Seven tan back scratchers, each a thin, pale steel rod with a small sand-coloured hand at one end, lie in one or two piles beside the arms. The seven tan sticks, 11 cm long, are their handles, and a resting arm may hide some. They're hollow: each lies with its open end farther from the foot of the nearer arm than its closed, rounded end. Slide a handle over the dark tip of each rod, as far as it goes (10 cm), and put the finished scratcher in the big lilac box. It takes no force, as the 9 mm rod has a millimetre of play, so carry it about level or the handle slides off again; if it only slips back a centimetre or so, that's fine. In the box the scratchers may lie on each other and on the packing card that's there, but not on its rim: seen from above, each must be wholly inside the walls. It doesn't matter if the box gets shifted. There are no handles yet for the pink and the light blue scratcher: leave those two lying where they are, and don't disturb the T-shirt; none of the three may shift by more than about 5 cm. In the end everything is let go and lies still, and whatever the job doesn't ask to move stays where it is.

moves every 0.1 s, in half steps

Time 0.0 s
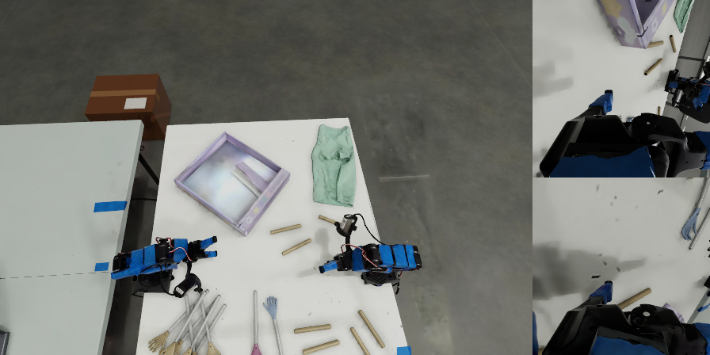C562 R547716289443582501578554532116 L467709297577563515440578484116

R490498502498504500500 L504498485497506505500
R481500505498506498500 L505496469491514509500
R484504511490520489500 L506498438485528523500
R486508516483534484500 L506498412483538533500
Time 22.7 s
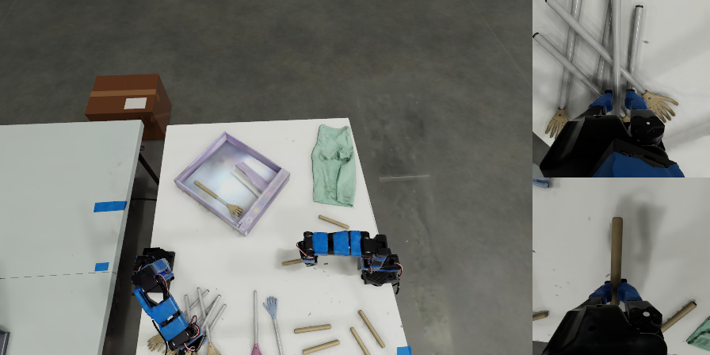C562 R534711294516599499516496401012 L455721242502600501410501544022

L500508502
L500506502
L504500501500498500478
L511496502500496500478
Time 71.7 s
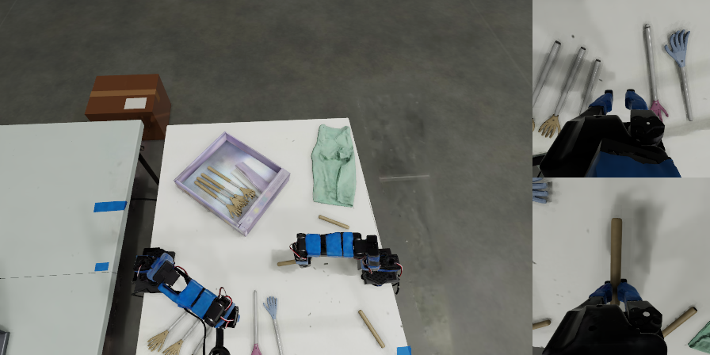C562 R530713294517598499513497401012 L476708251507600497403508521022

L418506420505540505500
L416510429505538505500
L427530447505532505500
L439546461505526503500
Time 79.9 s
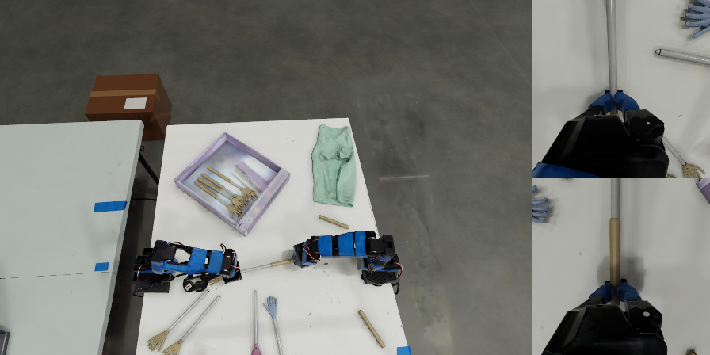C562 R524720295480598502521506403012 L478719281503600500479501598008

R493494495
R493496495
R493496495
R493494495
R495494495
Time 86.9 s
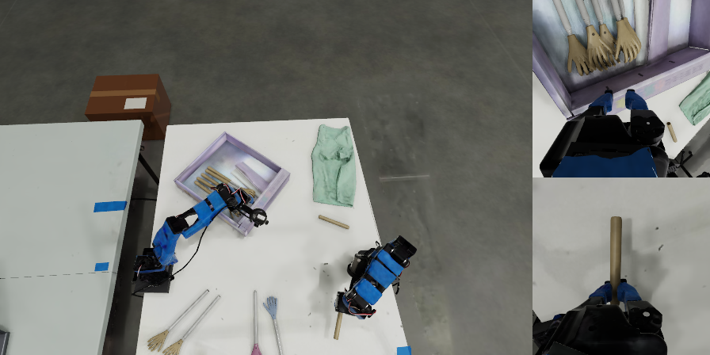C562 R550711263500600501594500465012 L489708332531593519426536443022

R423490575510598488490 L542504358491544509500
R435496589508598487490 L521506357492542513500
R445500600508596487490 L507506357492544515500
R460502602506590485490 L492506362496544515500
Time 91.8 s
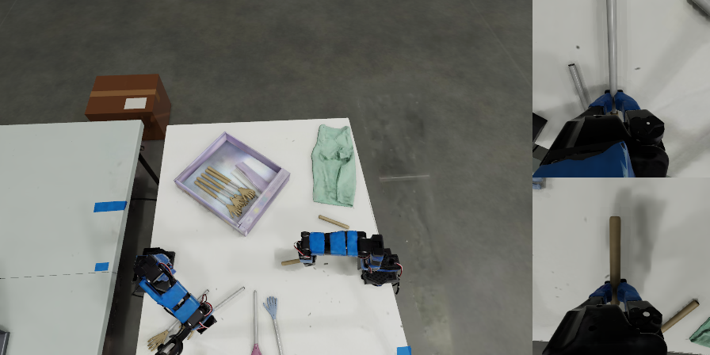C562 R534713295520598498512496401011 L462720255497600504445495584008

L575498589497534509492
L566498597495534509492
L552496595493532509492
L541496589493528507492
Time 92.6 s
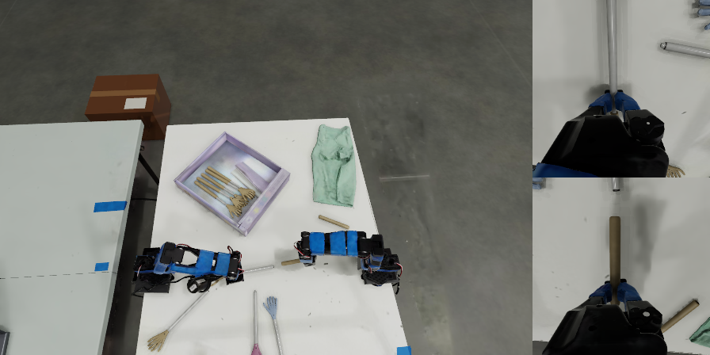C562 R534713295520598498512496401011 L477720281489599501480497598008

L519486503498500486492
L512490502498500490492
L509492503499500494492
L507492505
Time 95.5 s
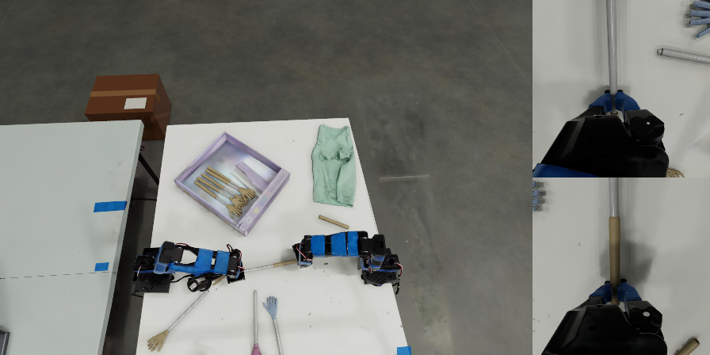C562 R527722295495600500520501402011 L478719281494600501480498598008

R502500500502498522490 L502502500499500496492
R502494500501498520490 L502504502
R502490500503498516490 L505502503499500492492
R504488501502498514490 L511502502498500488492
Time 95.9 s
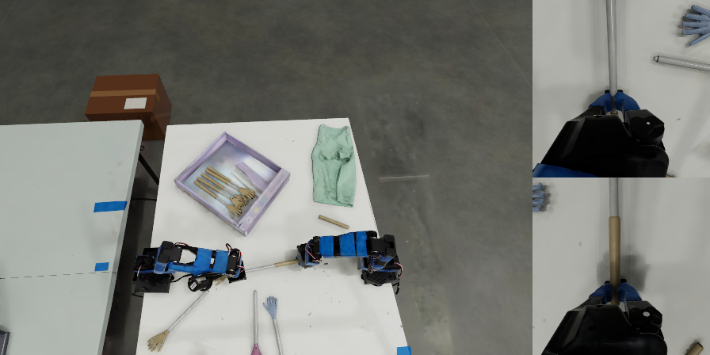C562 R528721295483599502520505402011 L481718281501600500480501598008

R497488496501498508490 L509502503498500490492
R492490491500498500490 L507502503498500490492
R493494493 L505500503
R493494497 L500502502
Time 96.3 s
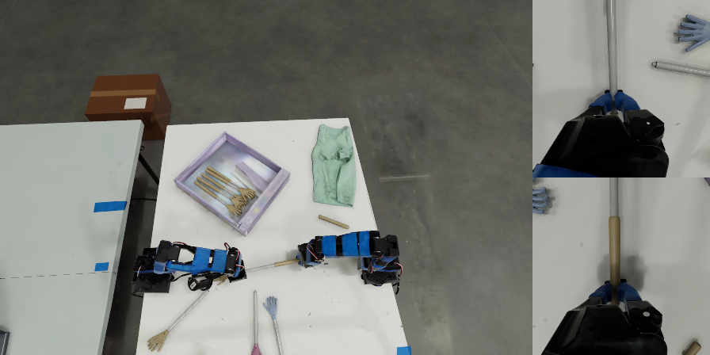C562 R528720295481598502520506402011 L482718281507600499480502598008

R493494497
R493494497
R493494497
R491492495
R493494497
R496496499
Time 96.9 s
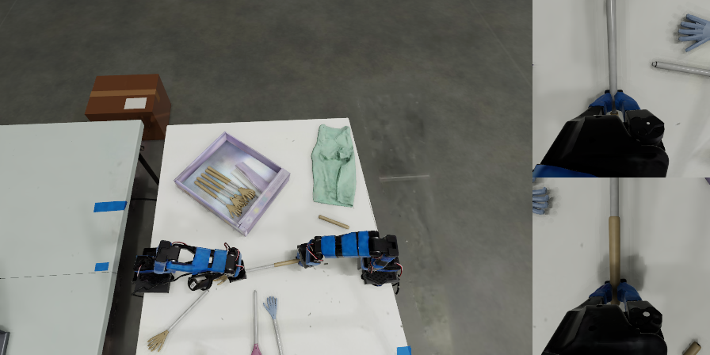C562 R528720295482598502520505402011 L482719281507600499480502598008

hold
hold
R491502495 L504506501500500502492
R481506495500500498490 L511510502501500504492
R475508494499500496490 L515514506501498506492
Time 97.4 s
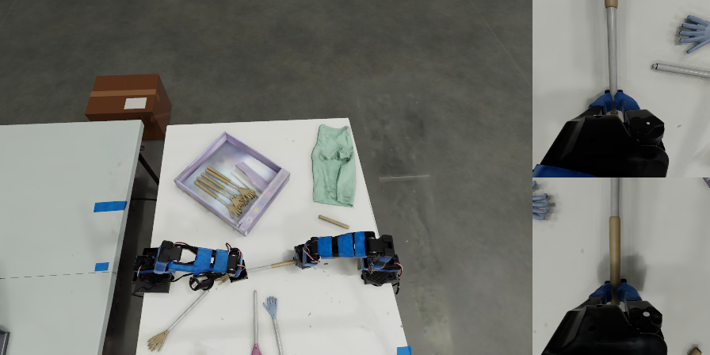C562 R525720294482598501520505402012 L484720282507600499480502598008

R470508493499500494490 L523514506
R472510492498500490490 L521516507
R475512494498500490490 L517518505
R481512495498500490490 L513514504
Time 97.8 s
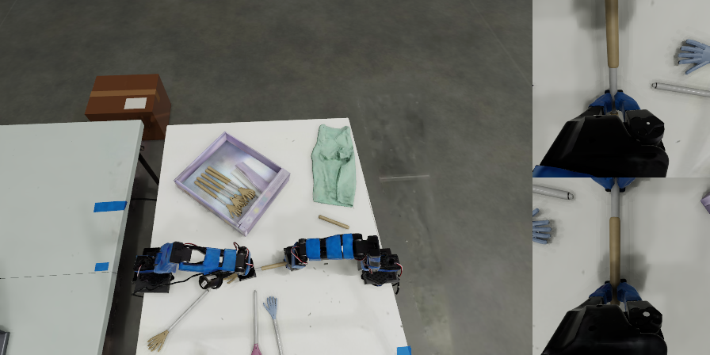C562 R517721293484599501521504402011 L490721283508600499480502598008

R487510496499500492490 L509514505
R495508497499500492490 L505510503
R498506500 L500510502
R500504498500500498515 L502504502
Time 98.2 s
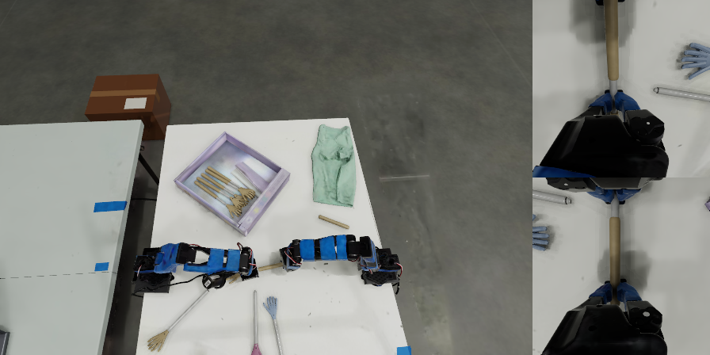C562 R516722293488599501521503402012 L490723283506600499480502598008

R502502498500500498515
R500498498500498500512
R500498502500500502500 L497502496
R502490502 L497502496
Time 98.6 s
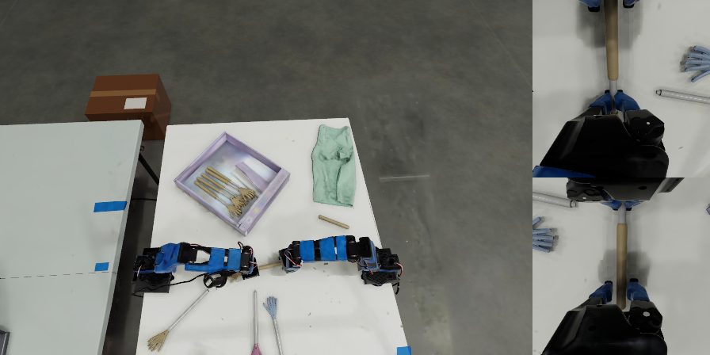C562 R515721292487599500522503403025 L491723284505600499479502598008

R504484501
R510472515500504498500
R512462526500506498500
R530470550502514498500
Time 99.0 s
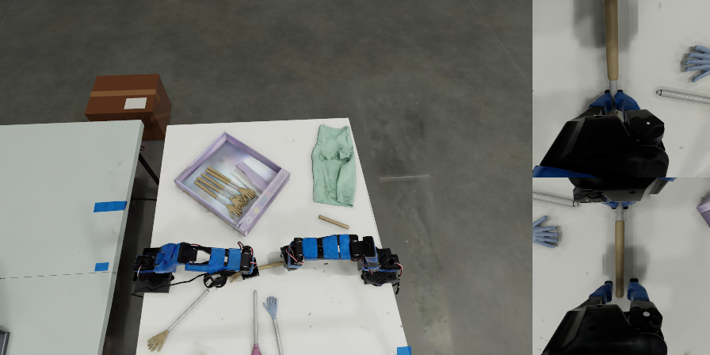C562 R517715294487599501520503402025 L490724284505600500479502598008

R544480572502520498500
R566492585501526496500 L504484510500490498492
R579500590501532496500 L509468519499478494492
R593502584502536498500 L512450539498460490492
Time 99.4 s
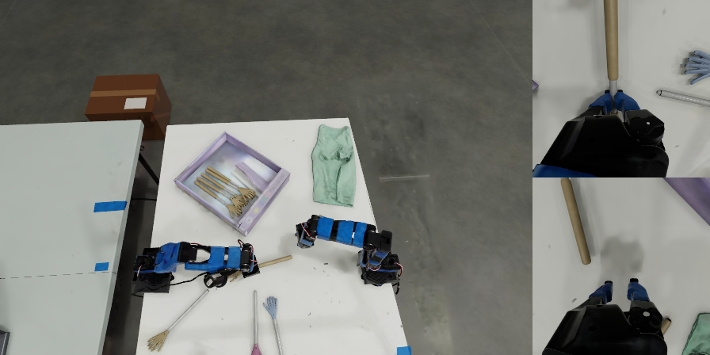C562 R530713310490599504503504400025 L491720286505600500470502595008

R601502573502536498500 L512436559497446492492
R607504558500536498505 L514428575497434480492
R611504547500538498505 L518434584497428470492
R602514530500536498506 L506454590496426476492
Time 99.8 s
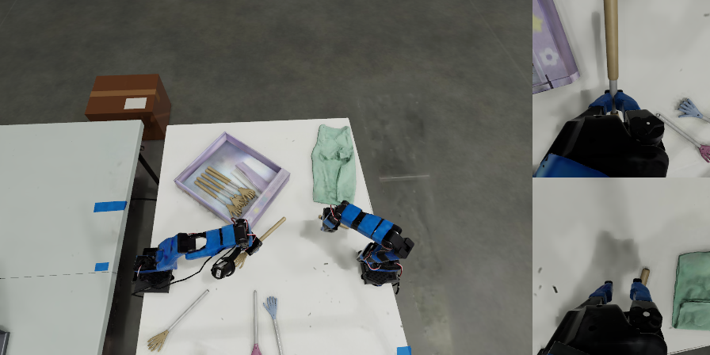C562 R550714321492599507480505402029 L494707301518598503430511571008

R594524517500534498500 L499476595495422481492
R576534506497528496500 L487496597492420489492
R561542498498524498500 L481504596491420491492
R541538493495514497500 L475506597492420489492
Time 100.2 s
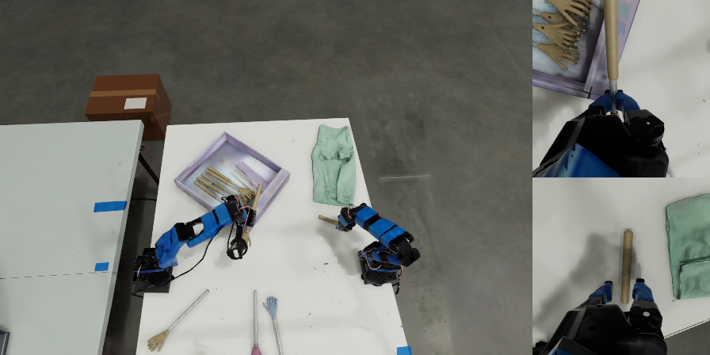C562 R563720323494599509465506407032 L491706320522597509404520520008

R529528489493510495500 L469504596492420487492
R517518491495506497500 L460500594494420487492
R513510492 L456500592494422485492
R510506496 L448498591495422483492
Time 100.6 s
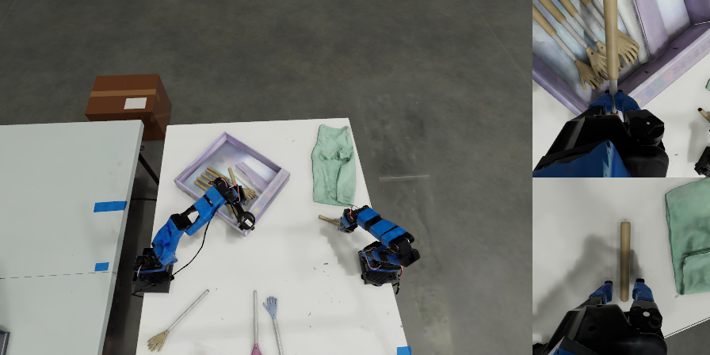C562 R565722323495599508462506408032 L483706339524595519411529464008

R509506494 L443496588497422480492
R507506495 L443502574497430482492
R507506495 L445510564497438484492
R506504497 L460510541498458490492
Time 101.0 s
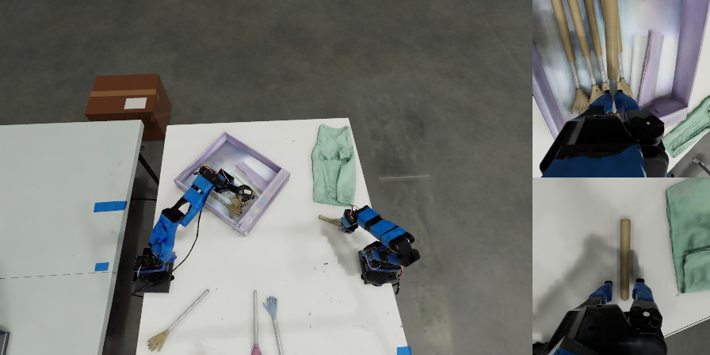C562 R566722323495600508462505408032 L473707354524592529442538428008

L474508525499476494492
L487506510500488498492
L494502503
hold
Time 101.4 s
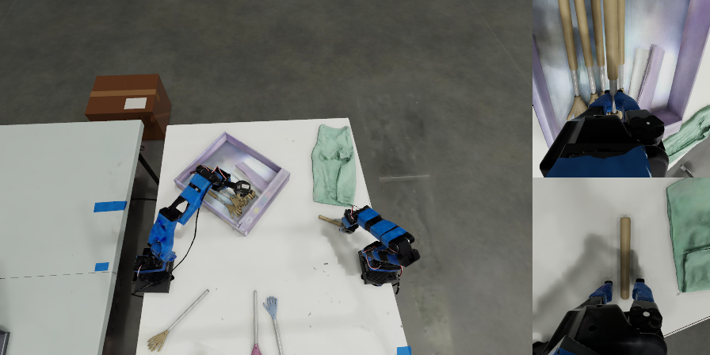C562 R566723322495600507462505408032 L471708356524592531447539424008

hold
hold
hold
hold
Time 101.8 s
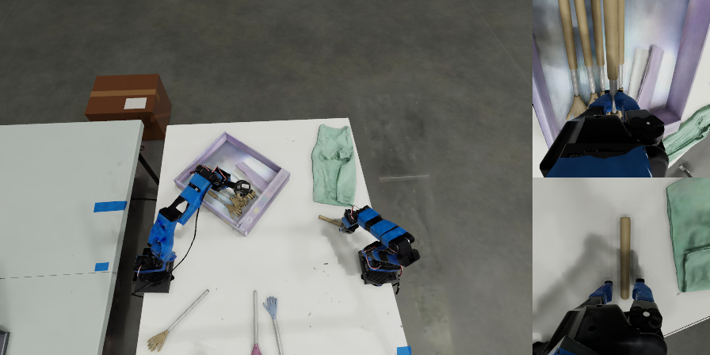C562 R566723322495600507461505408032 L471707356524592531448539424008

hold
hold
hold
R500514498 L498516502498502502492
R499528496 L500534502495506507492
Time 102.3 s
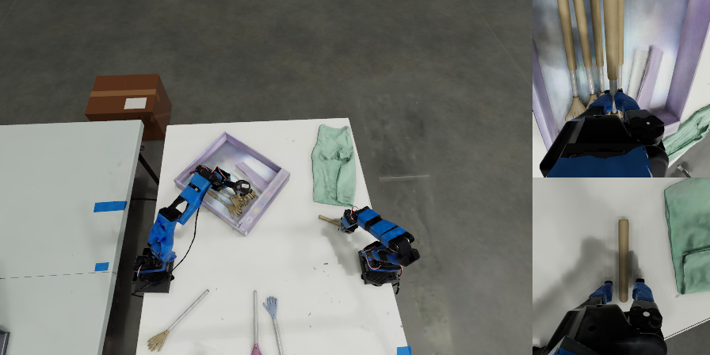C562 R566724323494599510461507408032 L470709356523592531448539424008

R503524493 L497552496489506510492
R503516493 L495560493488504512492
R500508500 L497538496493502507492
R499502506502504500500 L497526496495502505492
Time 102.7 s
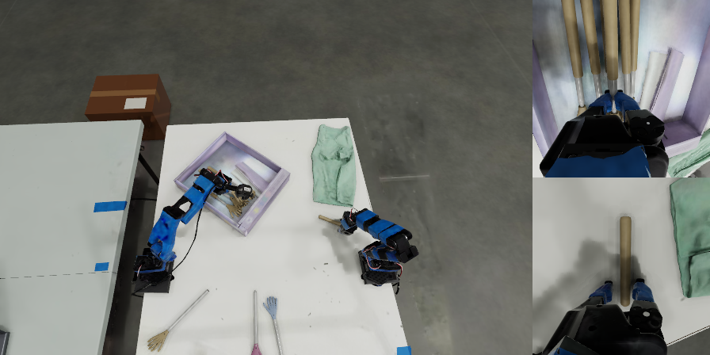C562 R566726323494599510461507408032 L470717355519595525445532422008

R501504508500506500468 L500508500500502500516
R506504509498506500468 L500494502504502499515
R505502505496506499480 L500492498502502500512
R506500501493504497489 L497502496
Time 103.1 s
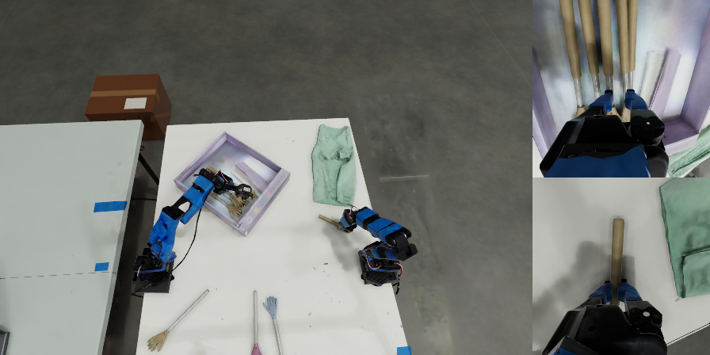C562 R566726325494599511459507409012 L470716356520594527446534423022

R500492500496502499489 L497500494
R494482499500502500489 L497494494495502505500
R479464497498494500490 L513472482496506503500
R467452495496488499490 L530454471502512498500
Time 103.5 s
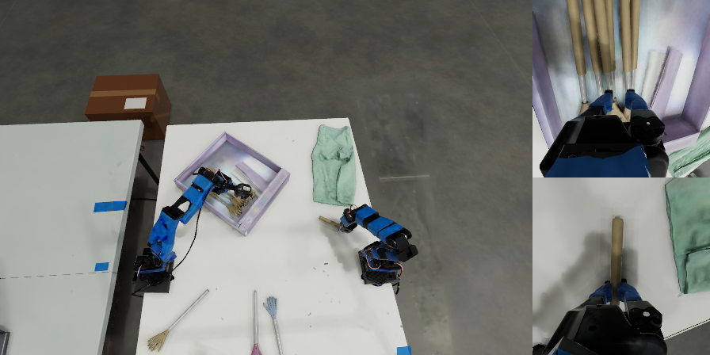C562 R565723323497600505460503408012 L470713354519595524444531423022

R443444487493478497490 L547466438498522500500
R427444473489468492490 L561480413494530503500
R416454459490464489490 L562492395493536505500
R416466447492464487490 L559496387495538505500
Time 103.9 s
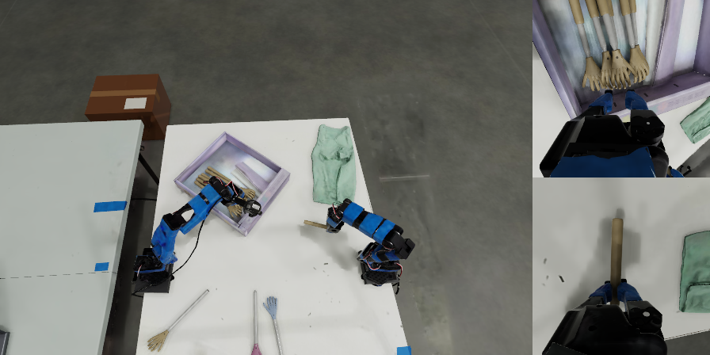C562 R550712317500600499479499402012 L482708337523595518430530435022

R422480432494460485490 L549494377494540503500
R426492421495460483490 L538498370495540505500
R438498415497464482490 L524502362495544507500
R450502417499468484490 L513502356495546509500
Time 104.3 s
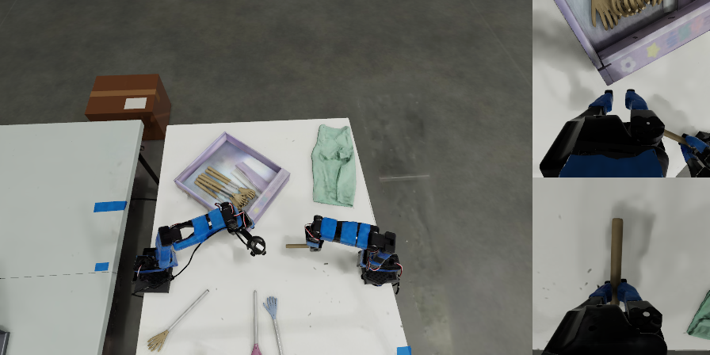C562 R536710302511599497503497400012 L489707311524597508414525456022

R468500438500476490490 L495502357495546509500
R481500457501484494490 L484502361497546509500
R492506477501492494490 L467504370498546512500
R500512490501498494490 L452506376500548514500
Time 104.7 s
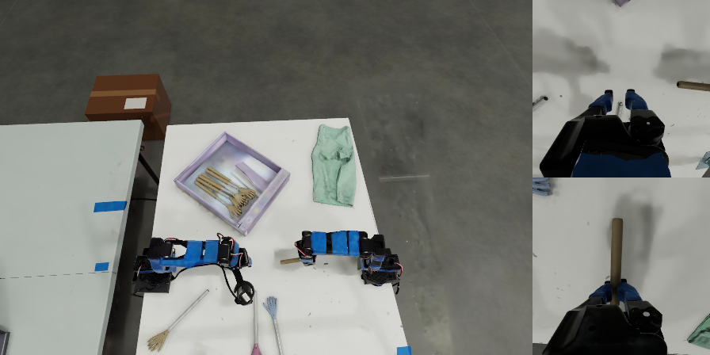C562 R533711294516599499513497401012 L485707284520598499403520484022

R502512498 L439504386502548512500
R498512498 L432502393502546512500
R498508498 L424502407504546512500
R499502496 L416504416506546509500
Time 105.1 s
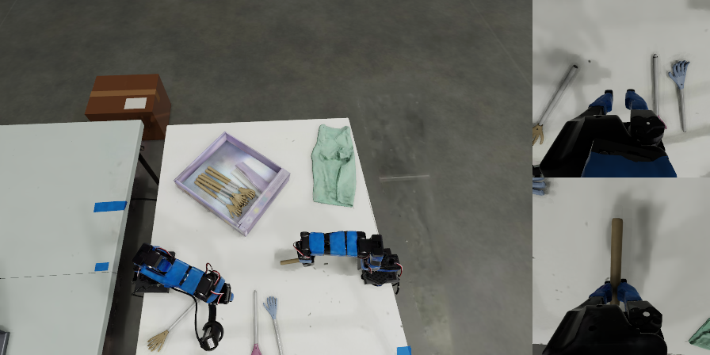C562 R532712294518598499513496401012 L472707263513599495402514515022

L414508429505544507500
L413510437505546507500
L417520453505542505500
L422532466507538505500
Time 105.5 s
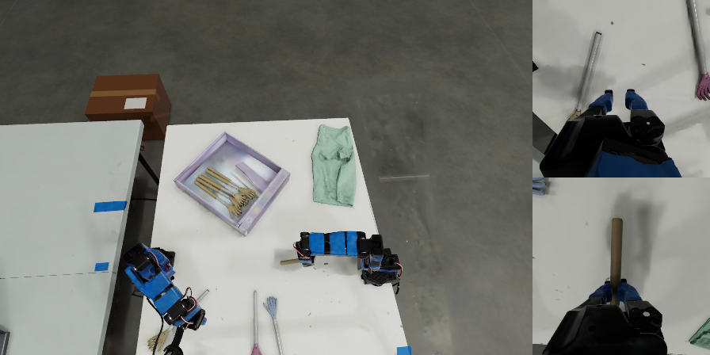C562 R532712294518598499513496401012 L455710252507600495410508542022

L425542478507536507500
L426546484507536505500
L432548495509532505500
L436546502513530506500
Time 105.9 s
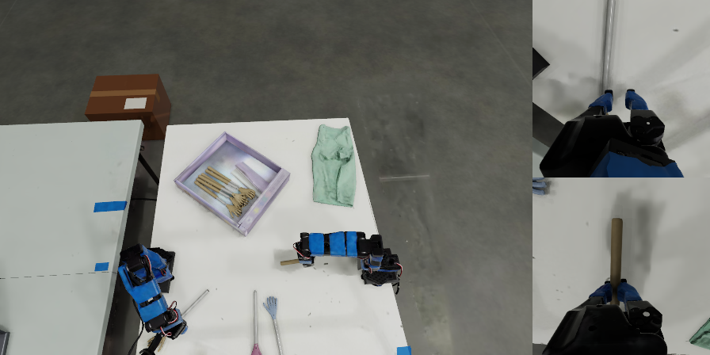C562 R533712294518598499513496401012 L441718248504600497421505561022

L454534503511522504500
L468522503507516503500
L485512505504508501500
L491508506504504501500
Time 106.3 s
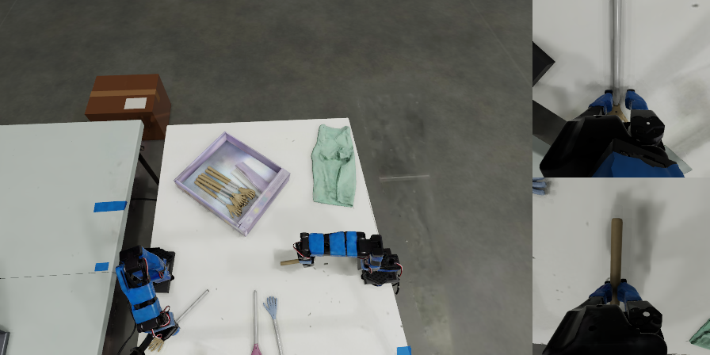C562 R533713294518598499512496401012 L437722248503600499426503567022

L495506505
L494504503
L496504503
L496504503
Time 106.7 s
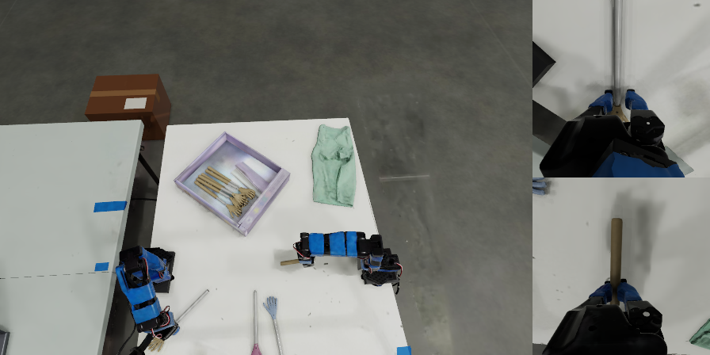C562 R533713294518598499512496401012 L436722249503600500426502568022

L496502503
hold
hold
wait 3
L500516500
